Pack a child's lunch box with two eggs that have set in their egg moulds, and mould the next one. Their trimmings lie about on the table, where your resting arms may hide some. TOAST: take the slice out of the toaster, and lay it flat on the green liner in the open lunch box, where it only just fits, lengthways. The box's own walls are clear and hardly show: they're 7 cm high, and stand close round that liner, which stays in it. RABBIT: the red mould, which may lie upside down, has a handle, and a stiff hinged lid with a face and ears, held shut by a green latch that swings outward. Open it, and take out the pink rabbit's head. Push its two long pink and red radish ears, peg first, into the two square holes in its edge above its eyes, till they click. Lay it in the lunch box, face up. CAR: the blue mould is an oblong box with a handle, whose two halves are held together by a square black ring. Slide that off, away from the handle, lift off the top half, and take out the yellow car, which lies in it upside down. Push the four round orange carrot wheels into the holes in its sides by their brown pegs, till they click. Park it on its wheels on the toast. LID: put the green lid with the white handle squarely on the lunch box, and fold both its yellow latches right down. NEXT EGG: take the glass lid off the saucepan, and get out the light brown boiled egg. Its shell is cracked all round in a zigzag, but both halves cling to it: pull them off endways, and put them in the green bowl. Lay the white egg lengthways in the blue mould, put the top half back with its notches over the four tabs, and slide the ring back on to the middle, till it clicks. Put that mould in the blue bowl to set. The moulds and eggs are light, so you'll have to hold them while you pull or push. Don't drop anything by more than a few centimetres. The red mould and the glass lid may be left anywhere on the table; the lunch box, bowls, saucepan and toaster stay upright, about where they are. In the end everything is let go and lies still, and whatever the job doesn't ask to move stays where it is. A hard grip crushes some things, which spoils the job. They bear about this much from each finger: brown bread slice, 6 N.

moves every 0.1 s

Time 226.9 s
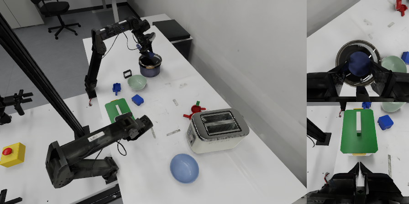C550 R469680349473582551589502545000 L500660486546588485470500405059

L516485464
L517486467500499497490
L519489468501499496490
L514490480501499496490
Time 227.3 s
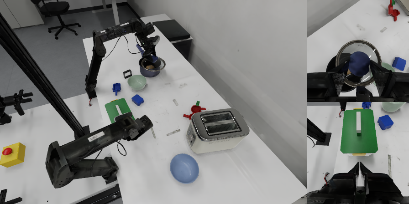C550 R469680349473582551589502545000 L505658474545588484469499405059

L515494481501499496490
L517497478501498497490
L522498469501499496490
L517496478500500496490
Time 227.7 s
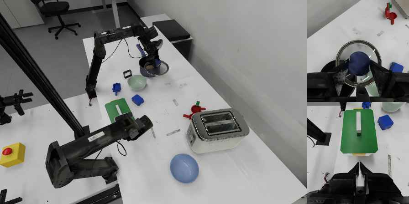C550 R469680349473582551589502545000 L511659463546588484469500405059

L517501482500499497490
L519507482500498497490
L525510473500499497490
L518504480500500496490
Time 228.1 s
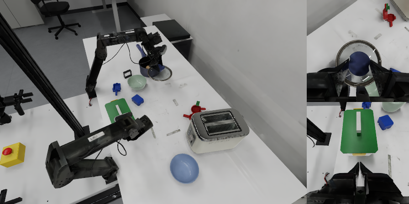C550 R469680349473582551589502545000 L516664454545588484469499405059

L517507486500499496490
L520511488501498496490
L525515480501499496490
L518509485500499496490
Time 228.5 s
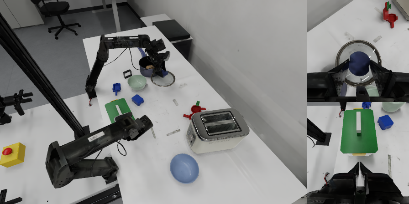C550 R469680349473582551589502545000 L522671448545588484469499405059

L517512489500499496490
L519515494501498496490
L521519491501499496490
L516515491500500497490
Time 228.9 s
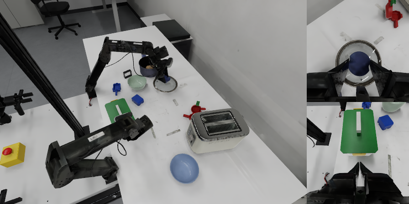C550 R469680349473582551589502545000 L526680444545588485470499405059

L512510495500500496490
L509508501500499496490
L508508502500499496490
L507505501501499496490
